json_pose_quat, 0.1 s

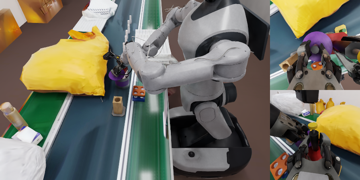R 460 -174 211, 88 46 -14, 46 -89 1, 31. L 479 -117 172, 47 -28 -84, -51 -86 0, 28. Camera 357 755 919, 0 -69 -73, -100 1 0
{"right": {"position": [0.460, -0.174, 0.211], "rotation": [0.152, -0.733, -0.182, -0.637], "gripper": 0.031}, "left": {"position": [0.479, -0.117, 0.172], "rotation": [0.073, 0.924, -0.255, 0.274], "gripper": 0.028}}

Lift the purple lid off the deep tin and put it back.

{"right": {"position": [0.461, -0.172, 0.213], "rotation": [0.154, -0.732, -0.183, -0.638], "gripper": 0.000}, "left": {"position": [0.477, -0.116, 0.170], "rotation": [0.072, 0.925, -0.255, 0.273], "gripper": 0.000}}
